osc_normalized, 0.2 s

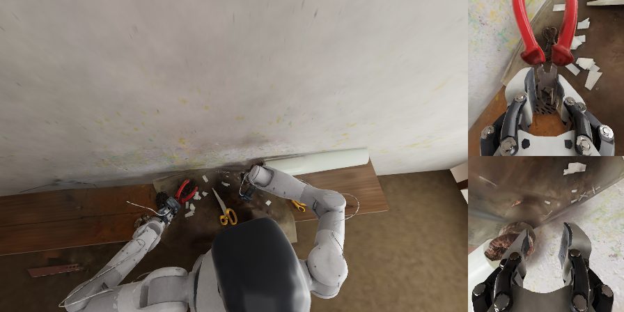R 471 -60 127, 26 27 -93, 44 82 36, 40. L 370 331 159, 71 -36 -60, -66 -64 -39, 26. Camera 66 23 1395, 40 -3 -91, -11 -99 -2

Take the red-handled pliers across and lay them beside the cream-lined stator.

[0.101, -0.059, -0.028, -0.190, -0.057, 0.096, 0.35, -0.009, 0.179, -0.012, -0.042, 0.041, 0.115, 1.00]
